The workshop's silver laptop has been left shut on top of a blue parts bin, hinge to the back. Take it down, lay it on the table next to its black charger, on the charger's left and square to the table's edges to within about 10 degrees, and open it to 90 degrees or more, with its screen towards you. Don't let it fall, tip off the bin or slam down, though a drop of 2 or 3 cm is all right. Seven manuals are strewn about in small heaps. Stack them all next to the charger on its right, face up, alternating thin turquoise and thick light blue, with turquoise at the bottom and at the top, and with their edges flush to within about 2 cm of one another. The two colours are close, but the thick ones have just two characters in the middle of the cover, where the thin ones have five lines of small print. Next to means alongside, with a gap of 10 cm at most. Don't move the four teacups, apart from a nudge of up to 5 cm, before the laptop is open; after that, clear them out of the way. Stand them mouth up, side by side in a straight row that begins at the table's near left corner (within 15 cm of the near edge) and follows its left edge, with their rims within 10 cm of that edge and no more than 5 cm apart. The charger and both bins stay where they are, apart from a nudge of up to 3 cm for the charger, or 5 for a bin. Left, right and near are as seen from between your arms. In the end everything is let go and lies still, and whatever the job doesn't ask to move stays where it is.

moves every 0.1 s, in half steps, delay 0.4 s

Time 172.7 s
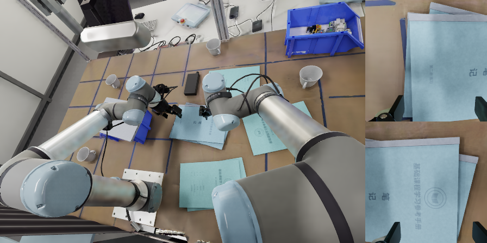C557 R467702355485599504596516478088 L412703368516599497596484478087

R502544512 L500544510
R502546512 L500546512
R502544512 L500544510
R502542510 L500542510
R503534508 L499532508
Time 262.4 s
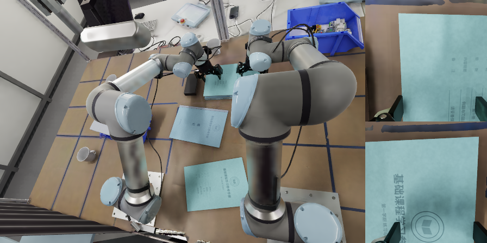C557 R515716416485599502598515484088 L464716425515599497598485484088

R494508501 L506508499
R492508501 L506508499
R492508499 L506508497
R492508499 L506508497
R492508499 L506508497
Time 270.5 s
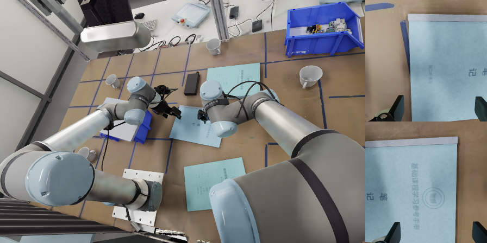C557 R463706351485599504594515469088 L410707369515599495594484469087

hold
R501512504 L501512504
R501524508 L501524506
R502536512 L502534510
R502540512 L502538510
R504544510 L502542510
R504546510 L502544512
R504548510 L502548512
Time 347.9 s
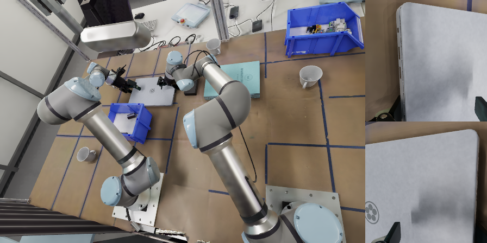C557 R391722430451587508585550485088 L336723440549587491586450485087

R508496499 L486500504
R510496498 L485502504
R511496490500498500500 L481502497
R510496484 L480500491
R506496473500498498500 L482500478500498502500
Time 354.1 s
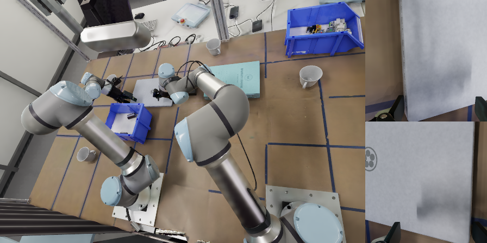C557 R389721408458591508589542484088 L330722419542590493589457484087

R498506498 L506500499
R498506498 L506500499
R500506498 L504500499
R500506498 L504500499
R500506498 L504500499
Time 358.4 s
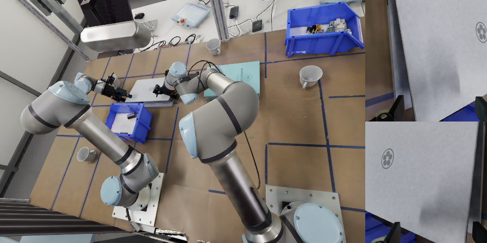C557 R389712409439578511577562486088 L330713419561578489577438486087

R495468507 L507462505
R500450512502500500500 L506444513504500497500
R503430518506500499500 L505428519506500499500
R504416526510500498500 L504416528510500498500
R507410533512500498500 L507408533512500498500
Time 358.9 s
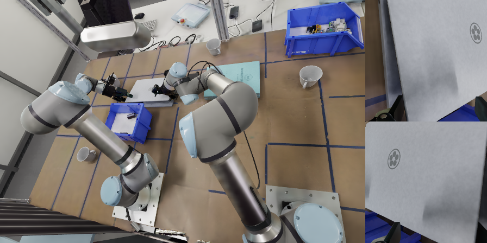C557 R387711409437577512575564487088 L333712419563577489576436487087

R508408539514500498500 L508406539514500498500
R509408545516500498500 L509406545516500498500
R510410551516500498500 L510408551516502498500
R513412557516500498500 L511412557516502498500
R514416563516500498500 L512416563516500498500
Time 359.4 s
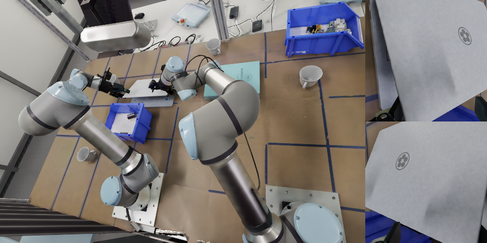C557 R387701412437577514576564488088 L333702422564577492575436485087

R515420569516500498500 L513420567516500498500
R516426574516500498500 L513424573515500496500
R516432578516500498500 L514428577515500496500
R515450571514500496500 L513444571514500496500
R514464563512500496500 L512456563512500498500
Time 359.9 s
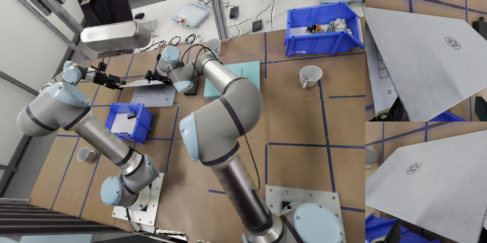C557 R388688420438576520577564493088 L335689430565576497574436479087

R513472555510500496500 L511466557512500498500
R512478551508500497500 L510472551510500498500
R510486539506500499500 L506480540508500499500
R510488539506500499500 L506482538506500499500
R510490539 L506484540506500499500
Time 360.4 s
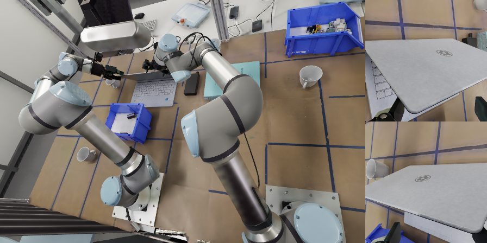C557 R390678430439575526577563499088 L337679440566575503573437474087

R511492543506500499500 L507484541506500499500
R511492545506500497500 L507484545508500499500
R510494537506500497500 L506488538506500497500
R510496539506500497500 L506490538506500497500
R510496539506500499500 L506490540506500499500
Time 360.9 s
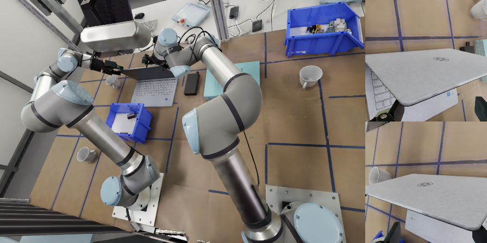C557 R391674437440574529578563501088 L338675446566575506573438472087

R511498543506500499500 L507492543506500499500
R511498547506500499500 L507490545508500499500
R508500539 L506494540506500499500
R508500539506500497500 L506494540506500499500
R510502539506500497500 L506496540506500499500
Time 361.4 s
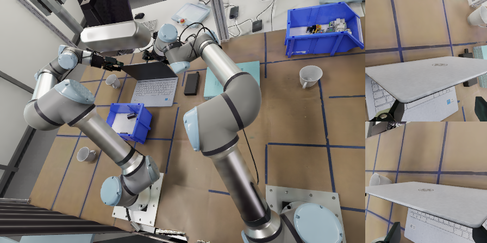C557 R392672443440574531578562503088 L339673452567574508572438470087

R510504541506500497500 L507498541508500499500
R510504541506500499500 L507498541508500499500
R510504539 L506498540506500499500
R510506537506500499500 L506500538506500499500
R510508535 L506502536
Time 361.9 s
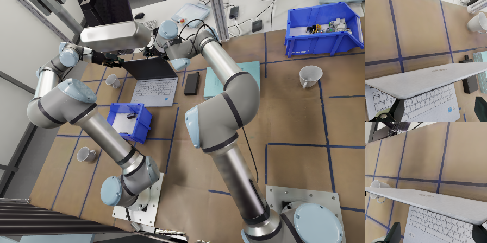C557 R393671449441573534579561505088 L340672458567573511572439468087

R509508531 L505502532504500499500
R509510529504500497500 L505504530
R508510527 L504504526504500499500
R506510523 L504504524
R505508521502500500500 L503502522
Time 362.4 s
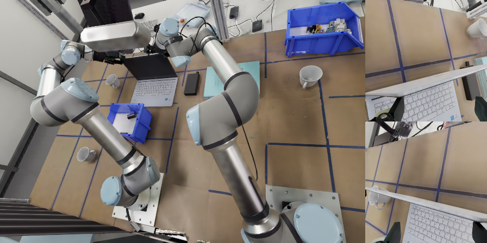C557 R394671454441572536579561507088 L341672464567573513572439466087

R505508519 L501502520504500497500
R507508517502500500500 L501502518
R506508515 L501502516
R506508513 L500502514
R504508514 L502504512
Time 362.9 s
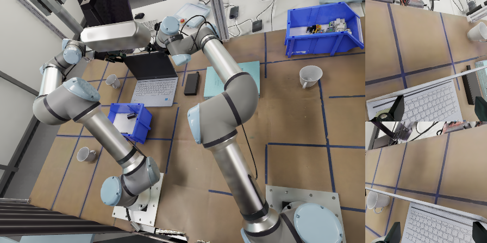C557 R395671458441572537579560508088 L342672467568572514572440465087

R504508512502500500500 L502504512
R504510512 L502504510502500500500
R504510512 L502504510
R504508512 L502504510
R506508511 L502502510
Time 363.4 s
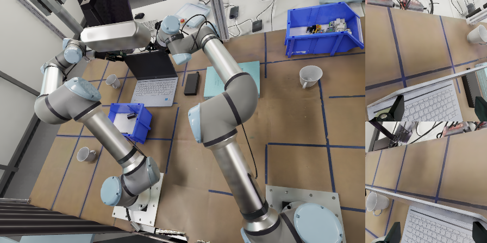C557 R395671460441572538579560508088 L342672469568572515571440464087

R506508509 L502502510
R506510509 L502502510
R506510509502500498500 L500504510502500500500
R504508510 L500504510
R504508510 L500504510
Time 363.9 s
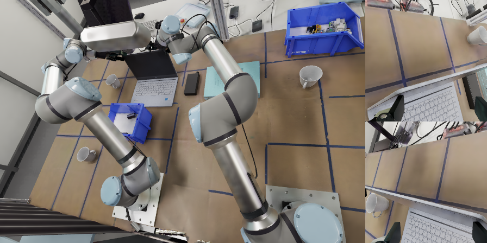C557 R395671461441571539579560509088 L342672471568571516571440464087

R504508510 L500504510
R503508508 L501502506
R503508506 L501502504
R503508504
R505508503
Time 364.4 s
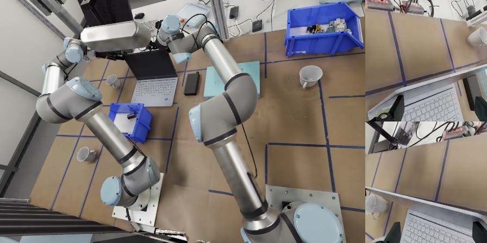C557 R396671462442571539580560509088 L343673472568571516571440463087

R504508501
R502506502
R502504500
hold
R498494488 L496492490
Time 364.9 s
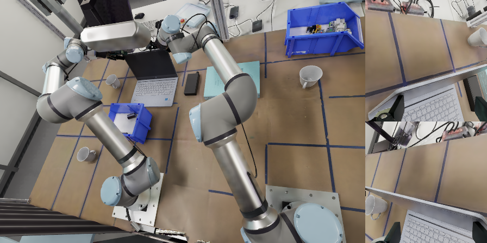C557 R396672463442571539580560510088 L343673472568571516571440463087

R497486478 L495484479
R491464453 L491466453
R485440431 L485450429
R480428412 L482436412
R478420400 L480428400
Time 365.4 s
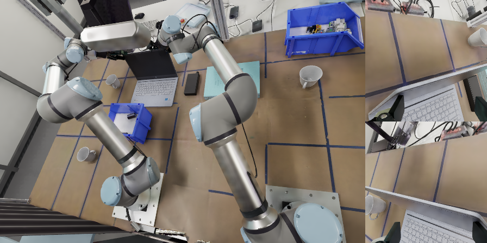C557 R396673463442572539580559509088 L343673473568571516571440463087

R479416394 L479424394
R479416392 L481424392
R481426406 L483434405
R483436420 L486444421
R487454445 L489462445
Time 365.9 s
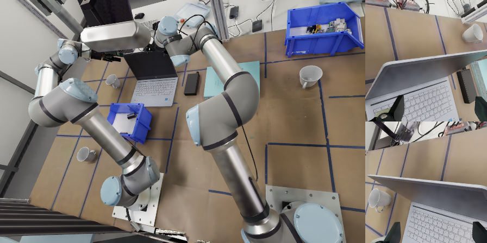C557 R394666453442572539580559509088 L341666463568571516571440463087

R490468465 L492476465
R495478481 L497486478
R496484488 L498492488
R497486492 L499496492
R497488496 L499496496
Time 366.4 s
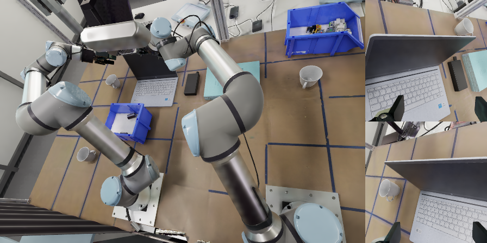C557 R392657441442572539580559509088 L339657450568571516571440463087

R498492498 L500498498
R498496500
hold
hold
hold
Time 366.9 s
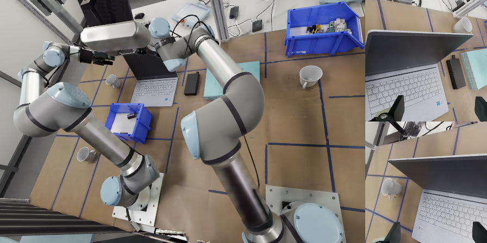C557 R392655439442572539580559509088 L338655448568571516571440463087

hold
hold
R500504500
R500506500
R500506500
R502504500
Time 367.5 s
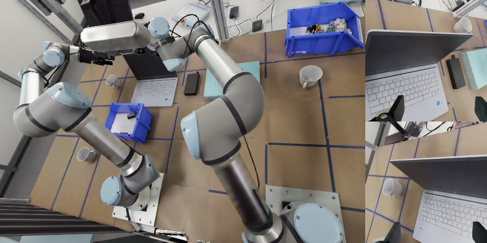C557 R391654439442571539580560510088 L338655448568571516571440463087

R502504500
hold
hold
hold
hold
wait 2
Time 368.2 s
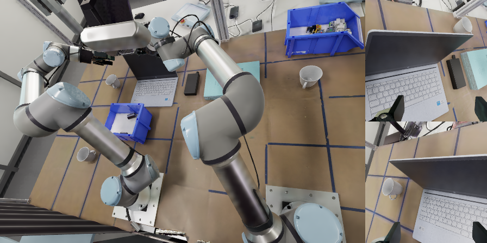C557 R391655439442572539580559509088 L338655448568571516571440463087

R498496500
R498496500 L494506501498500502500
R498496500 L483524505491498509500
R498496500 L461550510483494519500
L436578518471488533500
L409604526461480547500
L380624537455472560500
L356636549450462571500
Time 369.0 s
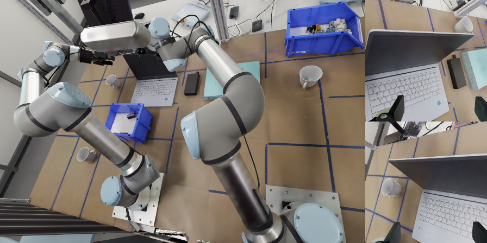C557 R392655439442572539580559509088 L338656448567572516572441464087

L335638558452454578500
L320632567457446586500
L315618572465442588500
L319600573474440589500
L331580571483440586500
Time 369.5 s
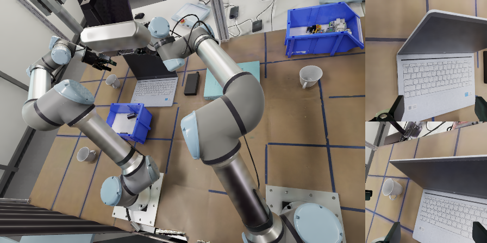C557 R392655439442571539580559510088 L323672453546589505588455484087

L352562566490446577500
L379544555496454563500
L411528542500464549500
L442516527501476532500
L466508515501486518500
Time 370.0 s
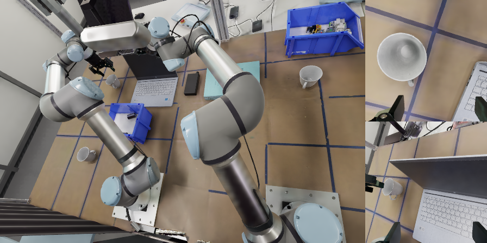C557 R391655439442571539580560510088 L297689463503600495599498517087

L483504509500494510500
L490502504
L496502503
hold
hold
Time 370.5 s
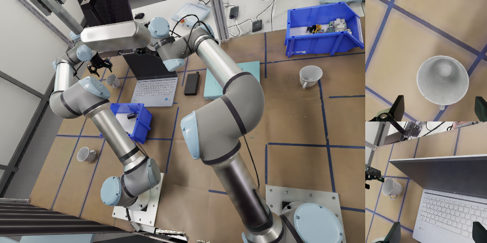C557 R391655439442571539580559509088 L284694469480598492592521533087

R522504509
R584514533497506494500
R678530565496514486500
R794546591491522479500
R761538578493520481500
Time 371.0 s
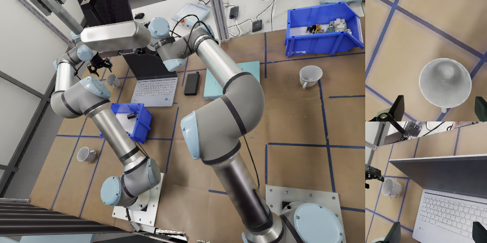C557 R391655439442572539580559509088 L283694469479597492591523534087

R701528555494516485500
R769540551489520481500
R710530536492516487500
R831550533485524480500
R768540521487518484500
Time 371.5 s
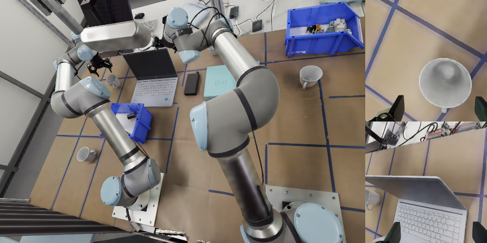C557 R418661448450576541584554502088 L283694469478597492591523534087

R706530510490514487500
R796544490483520484500
R735534485488516488500
R855556450479524483500
R784544453482520487500
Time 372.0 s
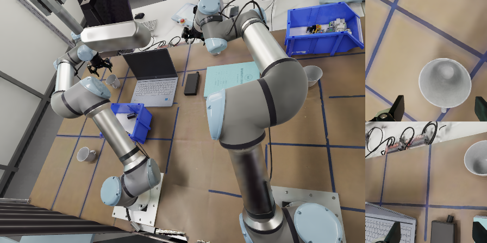C557 R457667454461583540588546490088 L283694469479597492591523534087

R714532458486514490500
R785546417480520489500
R720534429485516492500
R812552372474522490500
R744540391479518493500
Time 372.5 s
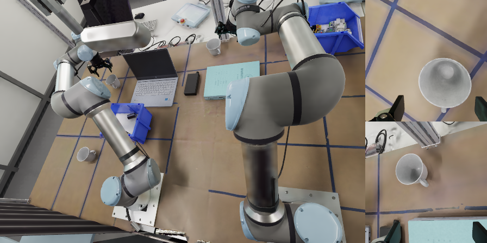C557 R498675451471589537590538478088 L284694469479597492591523534087

R683530413485512494500
R724540368479516495500
R670530394483512497500
R723542337478518499500
R672532368482514501500
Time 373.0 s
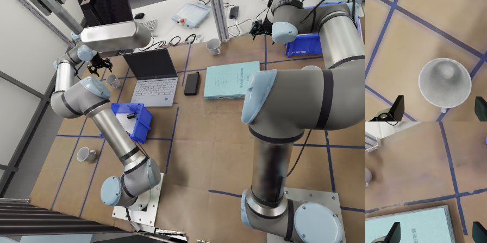C557 R537682438479593529589531466088 L284694469479597492591523534087

R694538328478518501500
R687540309478518503500
R645530344482514503500
R626528349485512504500
R591520382488510504500
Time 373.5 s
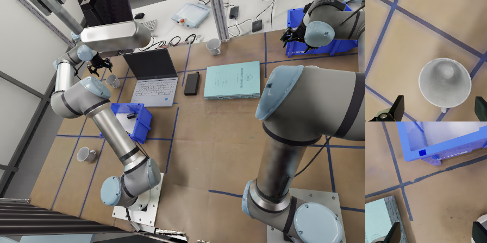C557 R566688419482596521586526456088 L284694469479597492591523534087

R560512418492506503500
R536506448494504501500
R518502473
R510498486
R505496493
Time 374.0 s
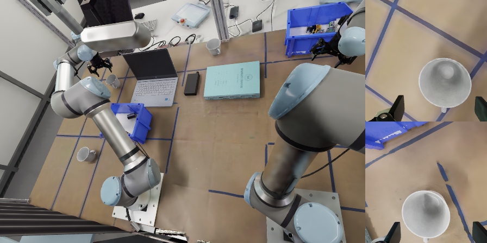C557 R588693396481597514582523448088 L283694469479597492591523534087

R502496498
R502496498
hold
hold
hold
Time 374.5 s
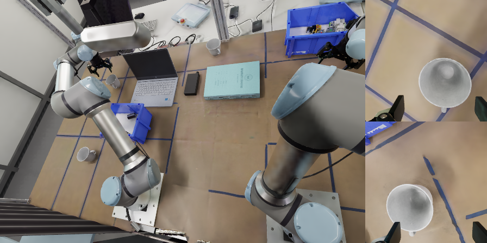C557 R591694392481597512581522446088 L283694469479597492591523534087

hold
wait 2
R496510503500502500473 L509506503500500500479
R494518503500502500473 L517514505500500500479
R494522503502504500473 L521516507502500500479
R492530503 L528524510
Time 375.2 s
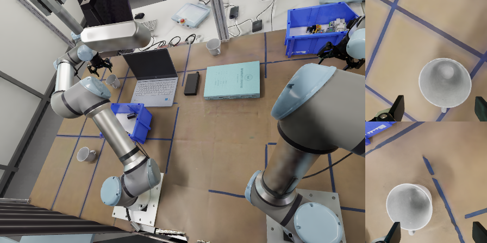C557 R591693391481598512581522446088 L283694469479597492591523534087

R492534503500504500471 L530530509500500500468
R490538504500504502482 L532534511500500498476
R490540504500504502482 L534536513500500498475
R490542504500504502482 L536542513498500498475
R490542504 L536540513500500500489
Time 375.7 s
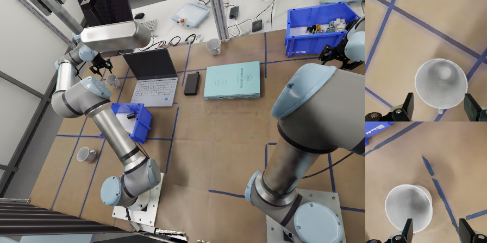C557 R591695391482598513581522445061 L285695470478597492591523534066

R492534503 L528532508
R492532503 L521534507
R492530503500502500500 L517534503
R493530505 L512536502
R493530505 L510536502
